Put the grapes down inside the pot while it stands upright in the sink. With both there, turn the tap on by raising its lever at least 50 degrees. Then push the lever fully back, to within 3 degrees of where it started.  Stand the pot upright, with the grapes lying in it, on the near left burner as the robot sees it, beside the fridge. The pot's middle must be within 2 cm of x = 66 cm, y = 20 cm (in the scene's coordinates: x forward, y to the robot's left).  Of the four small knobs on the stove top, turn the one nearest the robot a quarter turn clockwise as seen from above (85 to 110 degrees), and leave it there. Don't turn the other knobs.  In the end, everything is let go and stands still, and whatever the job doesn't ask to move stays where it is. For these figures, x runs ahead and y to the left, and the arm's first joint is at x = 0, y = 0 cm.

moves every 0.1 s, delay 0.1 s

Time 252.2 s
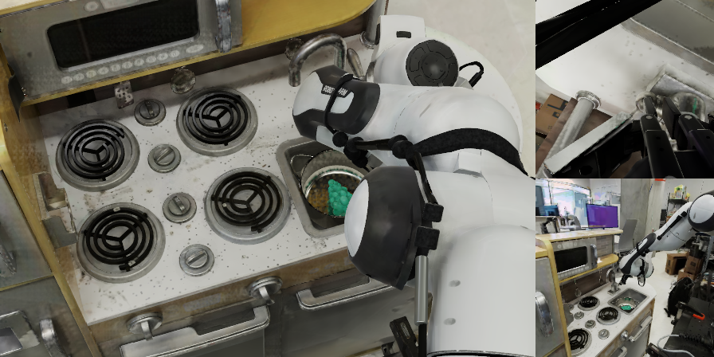C559 R538789470489584552427529438016e540674343

R500491457492495496509
R501495458492495495500
R503497460492495495500
R507497464493495495500
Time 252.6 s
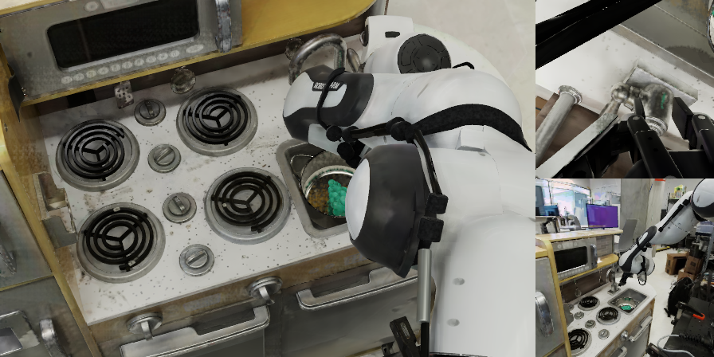C559 R533787463488587548430526434029e540665343

R509497467493496495500
R513498472494497496500
R513498473494497496500
R513498474495497496500
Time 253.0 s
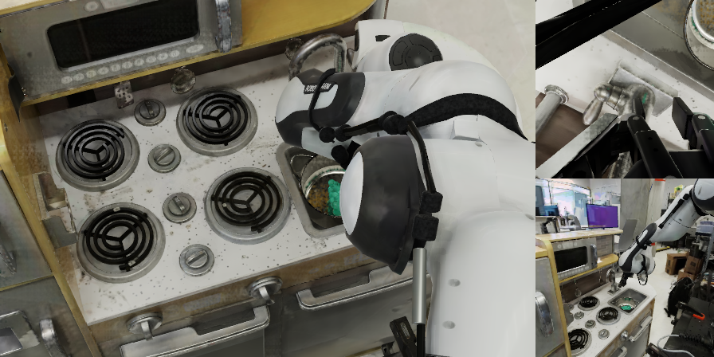C559 R530786459488589545432525431029e538661342

R512498474495497496500
R511498474494497496500
R512498476495497496500
R514498479496498496500
